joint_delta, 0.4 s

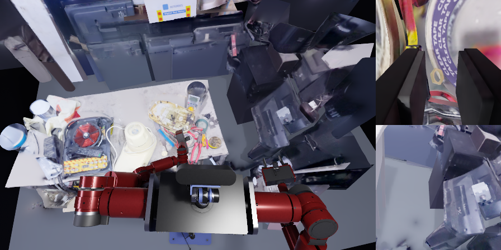R joints 51 -91 78 117 -50 -14 -153, 286 -433 261, 93 2 -36, 13 -95 29, 78. L joints -103 -118 146 -39 48 57 -11, 499 93 53, 64 3 -77, -72 -32 -61, 17. Camera -85 47 1392, 46 1 -89, 3 -100 1

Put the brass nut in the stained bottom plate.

R500500500500500500500499 L494498498515501492492499
